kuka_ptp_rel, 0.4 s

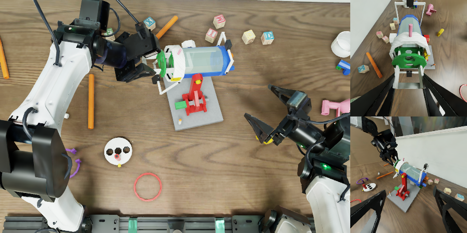R joints -22 61 21 22 -69 -18, 288 -193 220, 67 74 -12, 74 -67 2, 92. L joints -9 107 89 -49 42 60, 405 76 184, 18 -70 -69, -97 -24 -1, 50. Camera 40 33 856, 32 -3 -95, 0 -100 4

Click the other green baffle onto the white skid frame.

R: GRIP(93.2)
L: PTP_REL {A1 -0.61, A2 0.18, A3 -0.13, A4 0.79, A5 -0.22, A6 -0.78}
L: GRIP(8.0)
